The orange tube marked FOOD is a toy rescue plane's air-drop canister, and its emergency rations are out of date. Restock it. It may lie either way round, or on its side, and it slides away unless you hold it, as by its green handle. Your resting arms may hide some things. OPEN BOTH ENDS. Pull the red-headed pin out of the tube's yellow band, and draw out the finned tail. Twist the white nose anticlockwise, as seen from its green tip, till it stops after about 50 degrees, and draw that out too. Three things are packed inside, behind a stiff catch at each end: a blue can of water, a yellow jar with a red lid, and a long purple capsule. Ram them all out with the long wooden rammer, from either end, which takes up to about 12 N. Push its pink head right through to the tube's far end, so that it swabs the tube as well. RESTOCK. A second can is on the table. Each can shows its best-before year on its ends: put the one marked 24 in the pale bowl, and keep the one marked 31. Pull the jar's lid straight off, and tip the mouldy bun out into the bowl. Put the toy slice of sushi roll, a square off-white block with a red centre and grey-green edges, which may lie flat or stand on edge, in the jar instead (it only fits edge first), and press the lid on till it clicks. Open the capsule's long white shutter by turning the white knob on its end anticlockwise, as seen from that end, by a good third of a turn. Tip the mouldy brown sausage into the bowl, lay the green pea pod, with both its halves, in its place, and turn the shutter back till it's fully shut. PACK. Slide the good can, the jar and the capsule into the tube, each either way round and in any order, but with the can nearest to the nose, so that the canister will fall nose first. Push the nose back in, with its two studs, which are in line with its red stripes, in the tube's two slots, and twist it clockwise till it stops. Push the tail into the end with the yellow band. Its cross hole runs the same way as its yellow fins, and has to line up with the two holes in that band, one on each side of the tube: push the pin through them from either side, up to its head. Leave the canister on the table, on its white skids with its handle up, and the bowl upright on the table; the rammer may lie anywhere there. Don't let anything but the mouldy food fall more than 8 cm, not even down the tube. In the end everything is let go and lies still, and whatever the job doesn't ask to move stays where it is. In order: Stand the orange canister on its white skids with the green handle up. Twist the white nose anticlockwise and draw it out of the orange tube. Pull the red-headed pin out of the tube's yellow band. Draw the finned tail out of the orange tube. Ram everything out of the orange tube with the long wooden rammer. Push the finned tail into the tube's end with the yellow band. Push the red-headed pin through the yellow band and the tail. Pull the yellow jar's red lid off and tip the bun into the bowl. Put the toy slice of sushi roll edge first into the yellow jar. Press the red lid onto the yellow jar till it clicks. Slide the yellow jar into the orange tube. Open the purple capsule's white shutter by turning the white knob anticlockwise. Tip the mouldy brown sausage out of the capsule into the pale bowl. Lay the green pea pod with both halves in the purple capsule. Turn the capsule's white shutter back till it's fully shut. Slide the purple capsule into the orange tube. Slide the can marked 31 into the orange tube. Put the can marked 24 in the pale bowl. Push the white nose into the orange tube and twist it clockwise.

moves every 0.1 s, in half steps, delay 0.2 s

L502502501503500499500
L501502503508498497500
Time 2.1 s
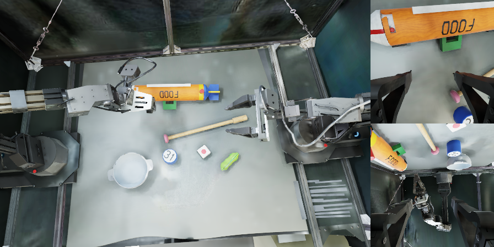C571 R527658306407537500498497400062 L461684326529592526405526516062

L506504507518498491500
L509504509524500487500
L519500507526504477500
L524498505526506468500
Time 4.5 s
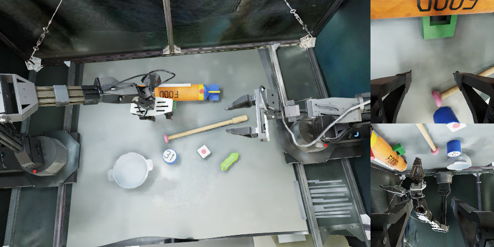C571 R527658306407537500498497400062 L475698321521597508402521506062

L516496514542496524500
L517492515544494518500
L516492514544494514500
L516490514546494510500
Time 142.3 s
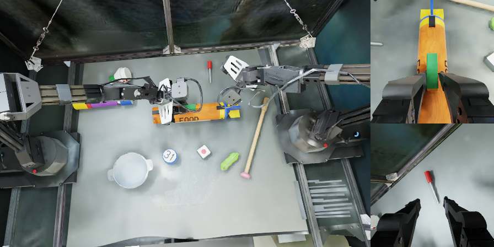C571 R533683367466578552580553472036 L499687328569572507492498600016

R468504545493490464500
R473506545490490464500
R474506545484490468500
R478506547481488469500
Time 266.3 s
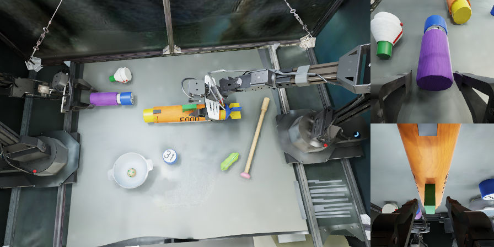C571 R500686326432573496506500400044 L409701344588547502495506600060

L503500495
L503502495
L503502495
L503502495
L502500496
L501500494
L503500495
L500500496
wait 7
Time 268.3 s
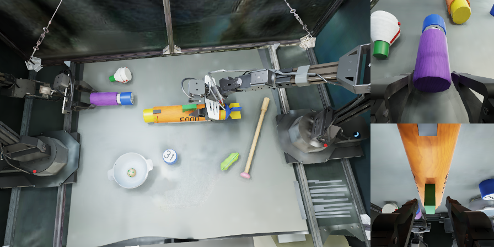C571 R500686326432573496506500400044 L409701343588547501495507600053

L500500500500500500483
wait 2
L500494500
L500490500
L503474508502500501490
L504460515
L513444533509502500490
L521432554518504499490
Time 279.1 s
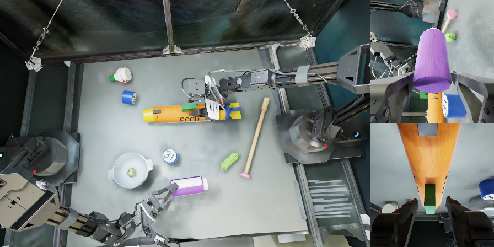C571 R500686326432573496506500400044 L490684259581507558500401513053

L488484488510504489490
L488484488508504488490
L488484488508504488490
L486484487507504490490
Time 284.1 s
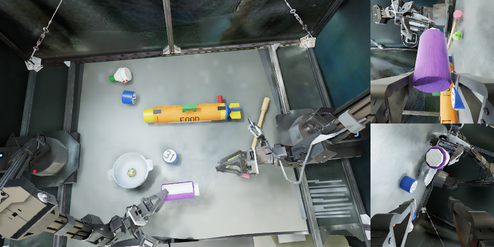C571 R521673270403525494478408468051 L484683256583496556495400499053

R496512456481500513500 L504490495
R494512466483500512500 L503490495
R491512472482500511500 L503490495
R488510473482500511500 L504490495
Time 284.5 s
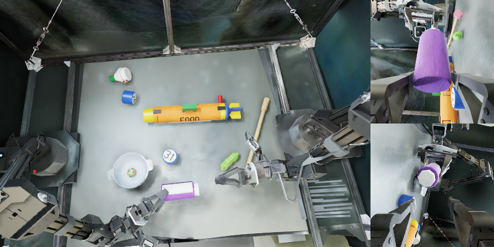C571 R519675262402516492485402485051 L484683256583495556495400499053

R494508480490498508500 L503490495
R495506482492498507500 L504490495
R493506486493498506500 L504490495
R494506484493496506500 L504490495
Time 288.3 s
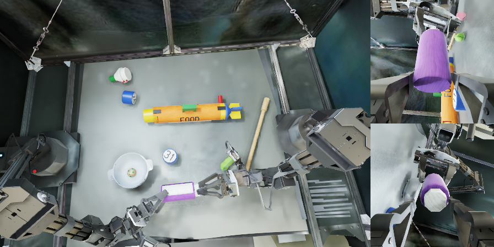C571 R505681256401505488499405469051 L484682255583494556493400500053

R494494493
R494494495
R494494495
R494492493
R495494496
R495494496
R495494496
R495494496
R495494496
R495494496
R495494496
R495496496
R495494496
R497494497
R497494497
R495492496499500502468
R494490493499500502468
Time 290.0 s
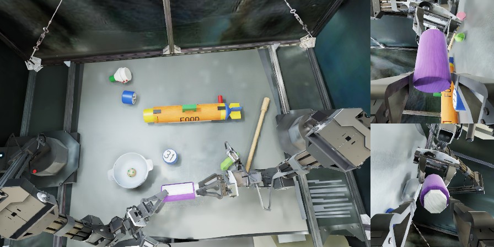C571 R505681256401504488500405470051 L484682255583494556493400500052

R496492494499500502480
R496492494497500501484
R495492496497500501484
R495492496497500501484
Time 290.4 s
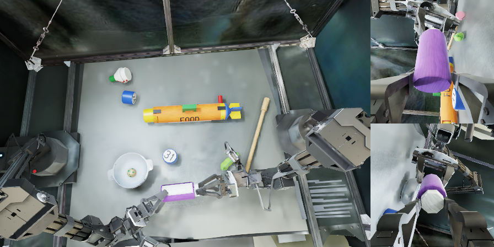C571 R505680255401503488501405469036 L484682255583495556493400500052

R497494497
R497494497
R497494497
R497494497
R497494497
R497494497
R497494497
R496496498
R496496498
R496496498
R498496499
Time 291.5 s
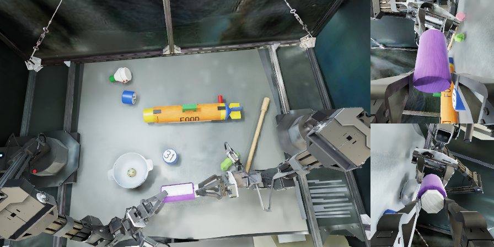C571 R505680255401504487500405470036 L484682254583494555493400500052

R498496499
R498496499
R498496499
R498496499
R498496499
R496496498 L501502503500500500514
R498496499 L501500503500500500510
R497496501 L501502503500500500507
R498496499 L496506500
L495508497
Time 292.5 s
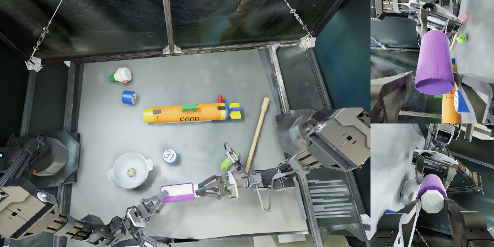C571 R504680255401504488500405470036 L485681255583492555492400499061

R501496498 L496508498
L495510497
L495510497
R500496500 L495510497
R500496500 L495510497
R500496500 L495510497
L487510494
L482508487
L469508477
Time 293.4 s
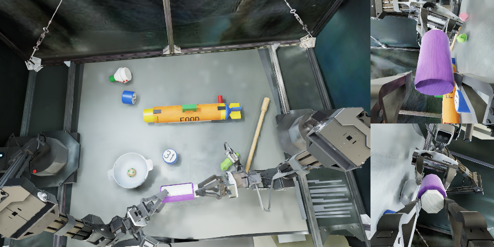C571 R504680255401504488500405470036 L485681255583493556492400499061

L457508469
L453508467495502502500
L455506468493502501500
L464502477482502501500
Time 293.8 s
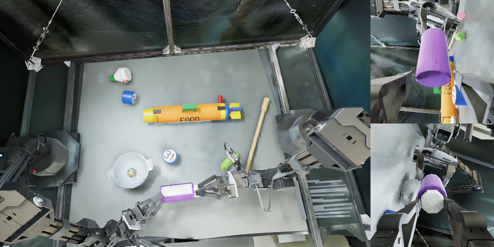C571 R504680255401504488500405470036 L479682251583494556492400501061

L472502485474502499500
L483502494480502500500
L491502496490502502500
L495504497
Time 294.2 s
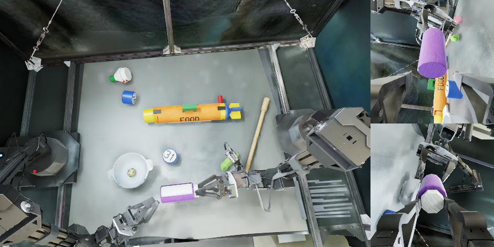C571 R504680255401503488501405470036 L475682248583499555490401513061

L495504497
L495506497
L495506496
L495504497
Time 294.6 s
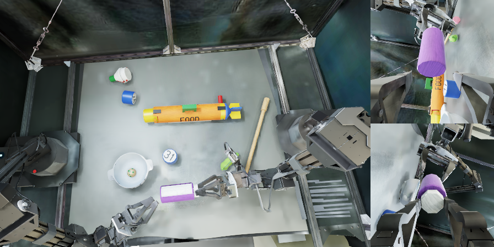C571 R504679255401503488501404470036 L474682249583500555491401514061

L495504497
L495504497
L495504497
L495504497
L496504498
L495504496
L495504497
L495504496
L496504498
L496504498501506503500
L496502498502510501500
L499500502500522500500
L500500504502532501500
R500502500503500499490 L498500508497536503500
L498502510494534504500
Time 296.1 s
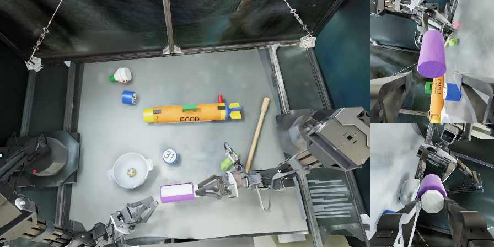C571 R504679255401503488501404470036 L474681249589499545491402515061

R500500500513500501490 L497502507482524505500
R500500500521500503490 L497504507473514505500
R500500500531500504490 L497504505464504506500
R499498502538500504490 L497504505460498506500
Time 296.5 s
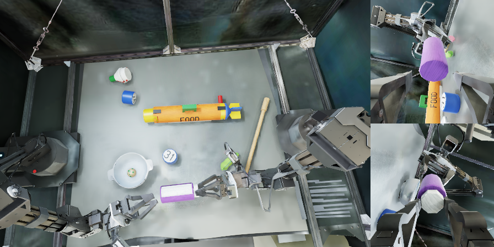C571 R504680255401503488501407465036 L475680250595503531495404527061

R499498502541500506490 L497504503458496505500
R500500500542500504490 L497506505457494507500
R500500500538500504490 L497506507457494507500
R500500500533500504490 L497506507457494507500
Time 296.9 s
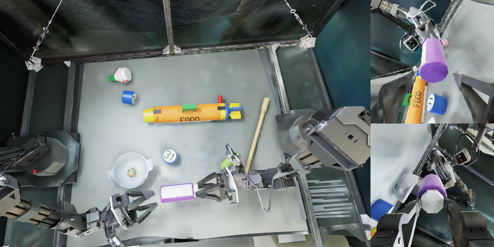C571 R504680255401504488504419442036 L475679250595512530495415552061

R501500498522500504490 L496506505457494507500
R499498497513500501490 L496506505457494507500
R500498496 L496508505457496507500
R500498496 L496508505459496507500
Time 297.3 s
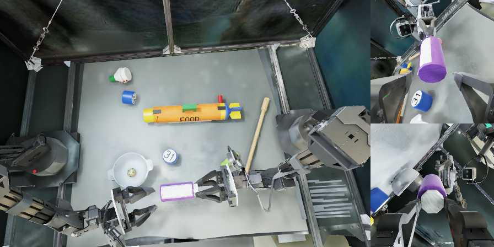C571 R504680256401504488506429430036 L475679250593522528494433574061

R500498496 L496508505459496507500
R500498496 L497508503459496507500
R500498496 L497508503457496507500
R500498496 L496508505457496507500
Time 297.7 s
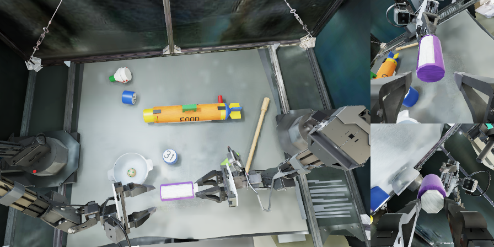C571 R504680256401504489505429429036 L475678251592531523492456590061

R500498496 L497508503459496507500
R500498496 L497508501459496507500
R500498496 L498508499464498507500
R500498496 L496510498468498507500
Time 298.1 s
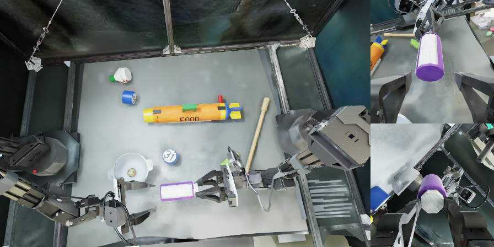C571 R504680256401504489505430429036 L475678251591538516489484598061

R500496496 L496510500480500506500
L496512500489502506500
L495512497
L496512498
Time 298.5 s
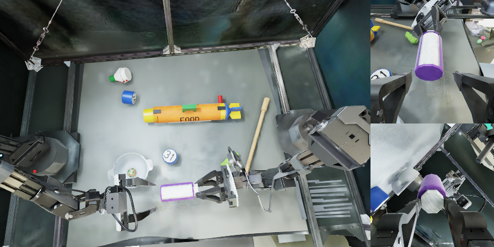C571 R504680255401504488505430429036 L475677252590542511487501599061

L495514496
L496512498
L496512498
L496512498
L496514498
L496514498
L496512498
L496510498
L496512498
L496510498
L496510498
L504516502507502503500
L510518502511502505500
L522522506513504506500
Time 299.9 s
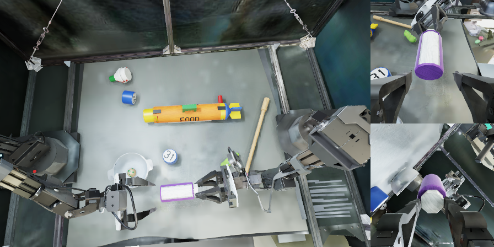C571 R504680255401504488506429429036 L475677252590542510488502599061

L528522506511504505500
L529520505509504504500
L521516499506502505500
L518514495505502504500
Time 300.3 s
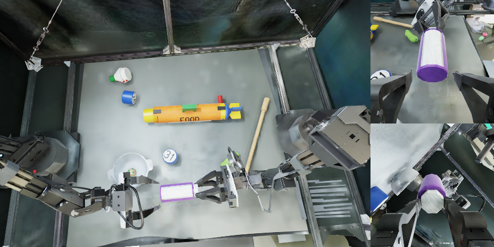C571 R504680255401504488506429429036 L479680254589544512489496599061

L516514494
L518514499
L519514498
L515512496
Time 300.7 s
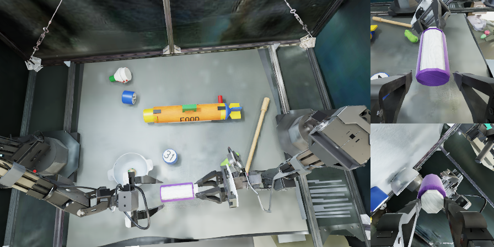C571 R504680255401504488506429429036 L481681254589544512489495599061

L513512495
L512512497
L510510498
L506508496
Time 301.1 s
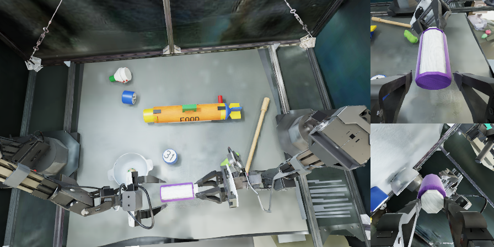C571 R504680255401504488506429429036 L483682254589544512489494599061

L504506495
L505506494
L505506494
L504506495
L503506495
L504506495
L504508495
L504508495
L504506495
L504506495
L504506495
L502508496
L504506495
L502504496
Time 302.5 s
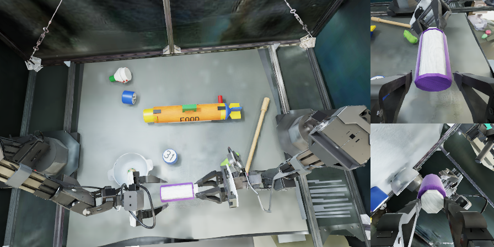C571 R504680255401504488506429429036 L483683254589545512489494599061

L502504496
L502504496
L502504496
L502506496
L502504496
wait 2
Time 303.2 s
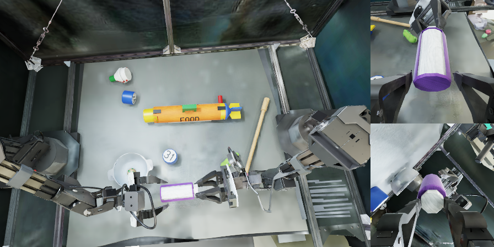C571 R504680255401504488506429429036 L484683254589545512489494599061

hold
L501500498502502501474
L501498498502502501474
L503496499501500498483
L503496499500500500483
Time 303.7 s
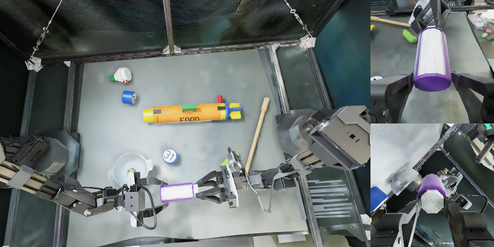C571 R504679255401504488506429429036 L484683254588545512490494599053

L503496499500500500483
L503496499
hold
hold
R499502502521500503490
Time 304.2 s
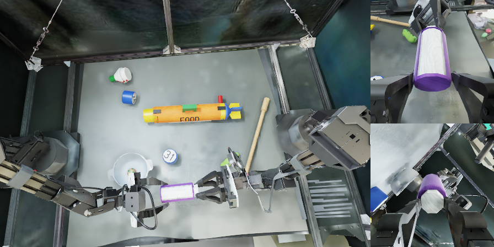C571 R504680255401504488506429429036 L484683254588545512489494599053

R499500502541498506490
R499502502565498508490 L502496501
R500500500577498509490
R500500500582498509490
R500500500582498509490
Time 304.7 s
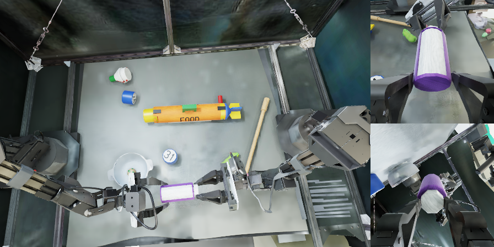C571 R504680255401504488510460409036 L484683254588546512489494599053

R499500502584498510490
R498500499584498510490
R498500499582500509490
R498500499582500509490 L502498496
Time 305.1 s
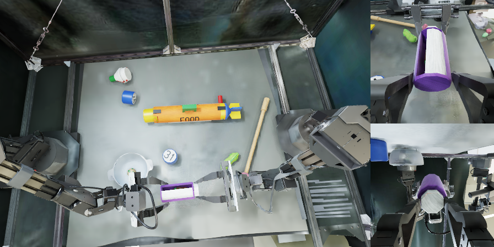C571 R505680255401504487513516402036 L484683254588546512489494599053

R498500499582498509490
R497500501582498509490
R496500498582498509490
R497500497581498511490
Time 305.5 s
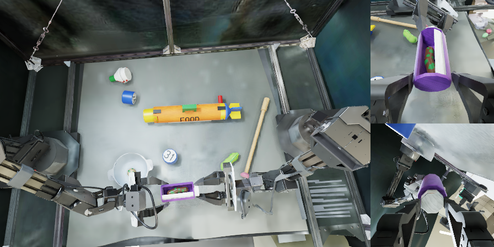C571 R505680255401504488512571431036 L484683254588545513489494599052

R496502498579500510490
R496500498581500511490
R496502500573500510490
R496502498565500508490
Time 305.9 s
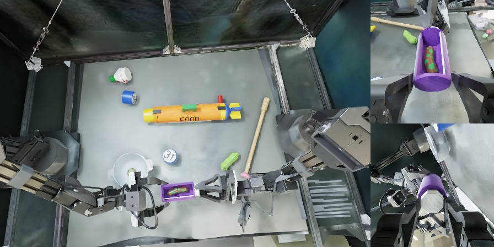C571 R505679255401505488508596472036 L484683254589545512489494599052

R496502500537500506490
R496502500516500503490
R496502500
R496500500
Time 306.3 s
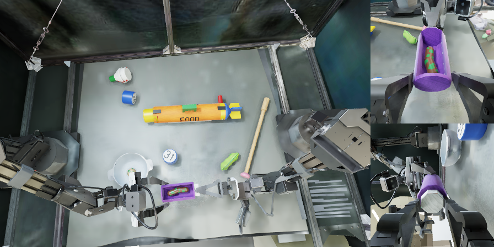C571 R505679255401505488505600501036 L484683254589545512489494599052

R496502500
R496502500
R496502500
R496502500
R496502500
R495500502
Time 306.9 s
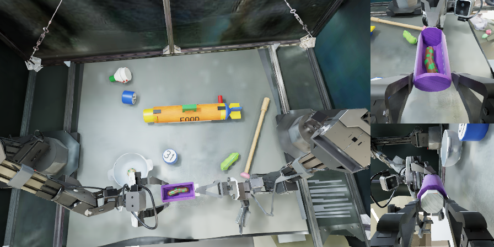C571 R505679255401505488504600501036 L484683254588545512489494599052

R497500501
R497500503
R497500503
R497500503
R497500503
R497500503500502500517
R497500503500502500517
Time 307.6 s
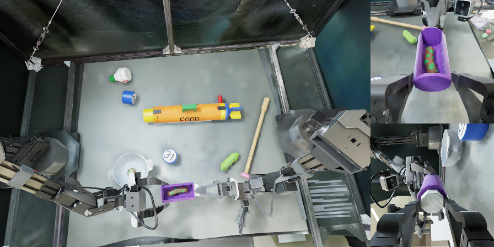C571 R505680255401504488504600502036 L484683254588545512489494599052

R498500504498502499513
R502504501
R503506503
R503506503
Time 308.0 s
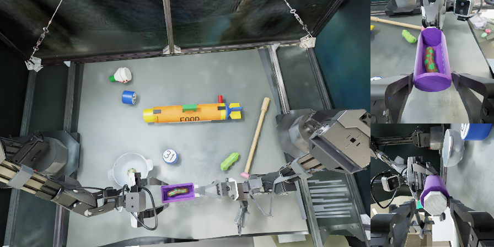C571 R504679255401503488503600501051 L484683253588545512490494599052

R503506503
R503506503
R503506503
R504506502 L499498502
R504506502
R516506503 L487498505502496496490
R527504504 L474496508502492492490
R546506506499498493500 L450494517503482488490
R560504504496496489500 L432492517503478484490
R564502505492494483500 L421488523505474480490
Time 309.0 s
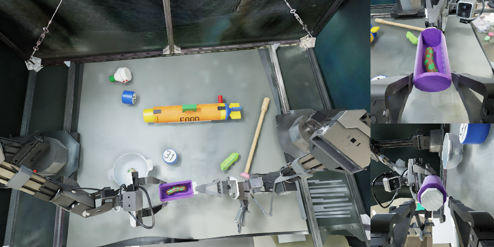C571 R506679257401504490504600501051 L481682255590541518484494598052

R561504511490494478500 L417486527506472478490
R550506512491494481500 L431488525504476482490
R545508517487496476500 L429490529506476483490
R544512520485494471500 L423494533506474483490
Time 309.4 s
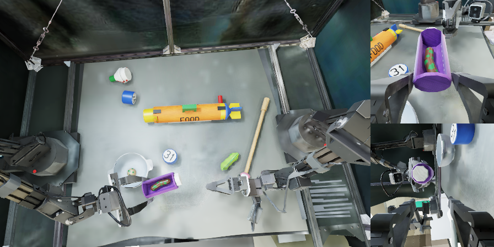C571 R515678258402512487513599496051 L468679258591528532468496595052

R539512516487494472500 L431496530507476485490
R540514523484496468500 L427494528509476486490
R545516532479498464500 L422494534509474485490
R536514528484500473500 L441496528508480488490
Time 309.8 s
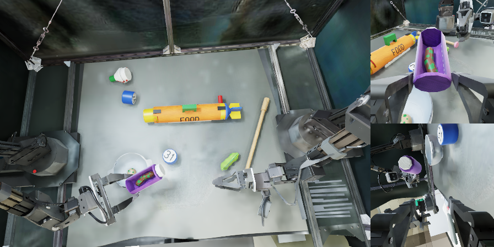C571 R520678261405525483528595487051 L457676262587517546454499589052

R538516528482502472500 L452498522508486493490
R543518535478502466500 L456498524508486493490
R546520543474504461500 L464500521506490496490
R546522548472508461500 L477504516507494499490
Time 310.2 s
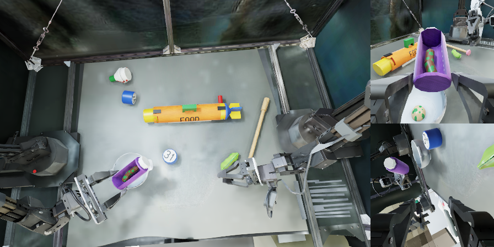C571 R527678267411540479544585473051 L447674265583509556444502583052

R545526545474508461500 L488506512505496503490
R545526541474510461500 L492506512505498503490
R543528540474512461500 L493506510
R542530537475512460500 L493506510
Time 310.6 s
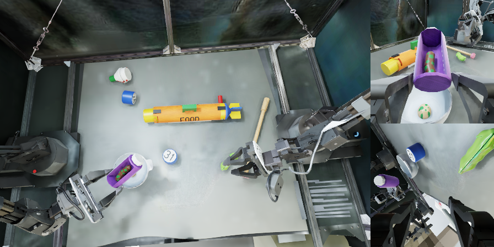C571 R532679274418552477556571458051 L446674266582507557443502582052

R537532535476514458500 L494506508
R535534529476514458500 L494506508
R527530522476514458500 L494506508
R521526516476512458500 L494506508
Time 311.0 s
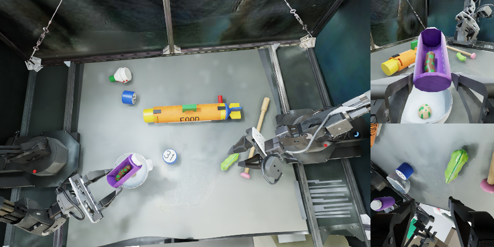C571 R537683281428565475565550443051 L446674266582507557443502582052

R518526513480510458500 L494506508
R516526508478510457500 L494506508
R515532500478508457500 L494506508
R510530498480504462500 L495506506
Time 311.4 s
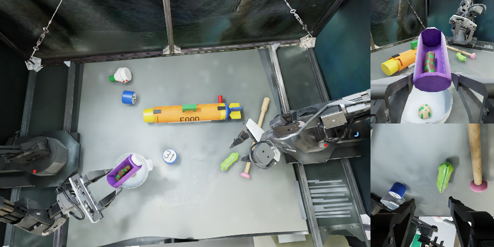C571 R540686285442577472568526431051 L446674266582507557443502582052

R507524494485502471500 L497504507
R504520491488500479500 L497504507
R503520488491500482500 L497504507
R503520488490500484500 L497504507
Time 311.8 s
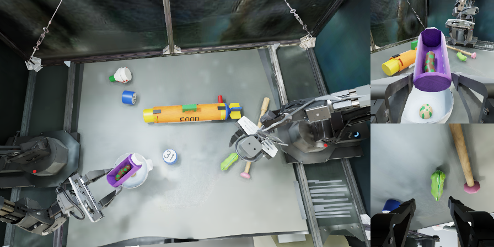C571 R540689286455583467568508427051 L446674266582507557443501582052

R503518488492500488500 L497504507
R501516487493500490500 L497504503
R504514486496498494500 L498504504
R503508488498498495500
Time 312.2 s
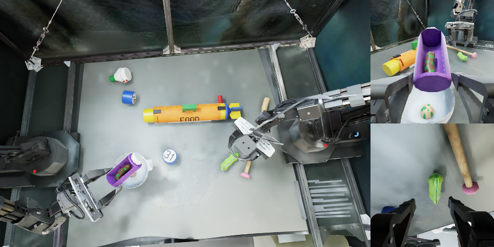C571 R540692286459584465567502426051 L445674267582507557443500582052

R505506489498496495500
R506506487497496497500
R508506488497496497500
R508506488496496494500
